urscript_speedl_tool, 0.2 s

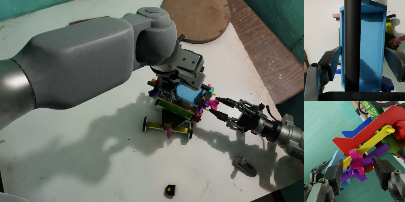R 193 800 270, -90 -1 43, -24 84 -49, 48. L 86 722 296, 31 95 5, -45 19 -88, 65. Camera 922, 0 94 33, 100 0 0

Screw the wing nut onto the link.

speedl(in_tool([0.000, 0.000, 0.000, 0.00, 0.00, 0.00]), a=5) # right
rq_move(117) # right
speedl(in_tool([0.000, 0.000, 0.000, 0.00, 0.00, 0.00]), a=5) # left
rq_move(168) # left
